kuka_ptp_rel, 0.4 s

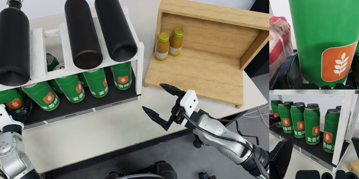R joints -12 -73 10 -37 74 10 2, 293 -86 221, 71 70 -2, 70 -71 0, 85. L joints -24 32 31 10 -16 28 -19, 401 357 134, 98 16 -9, 16 -99 3, 65. Camera 64 9 681, 49 -8 -87, -16 -99 0

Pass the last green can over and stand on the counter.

R: PTP_REL {A1 0.16, A2 0.26, A3 -0.04, A4 0.00, A5 -0.27, A6 0.07, A7 0.13}
R: GRIP(86.0)
L: PTP_REL {A1 0.18, A2 -0.11, A3 -0.09, A4 0.13, A5 0.13, A6 -0.75, A7 -0.02}
L: GRIP(51.7)
